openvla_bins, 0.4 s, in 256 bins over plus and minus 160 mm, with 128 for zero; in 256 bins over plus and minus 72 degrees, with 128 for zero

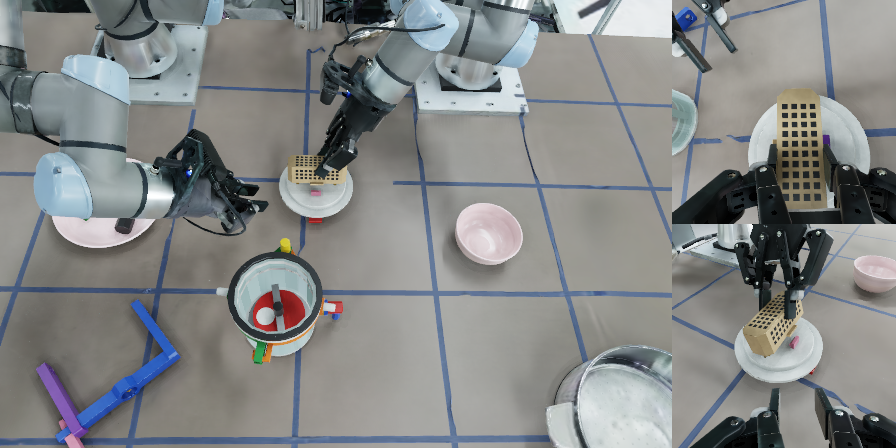R -135 -43 815, 63 1 77, 50 76 -42, 33. L -25 -108 876, -54 62 58, -3 -70 72, 39. Camera 801, 5 -50 -86

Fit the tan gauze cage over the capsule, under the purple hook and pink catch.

128 128 128 128 128 128 95 128 130 130 128 128 128 1
